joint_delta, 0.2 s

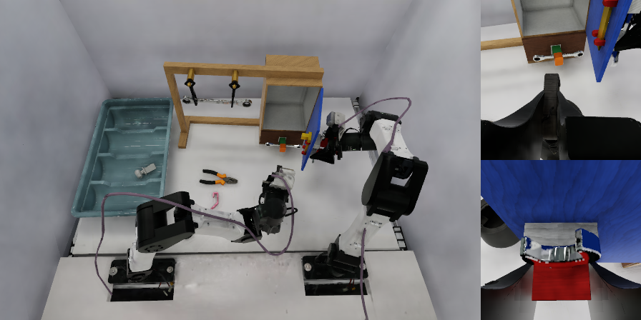R joints -17 104 83 -77 -68 -99, 342 -258 185, 22 91 -36, 97 -23 0, 46. L joints -79 113 64 47 -64 -1, 248 -127 186, 97 -24 -1, -24 -97 -1, 14. Camera -167 10 942, 53 -2 -85, -2 -100 1

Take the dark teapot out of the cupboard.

R500500500500500500455 L496549472587493498486
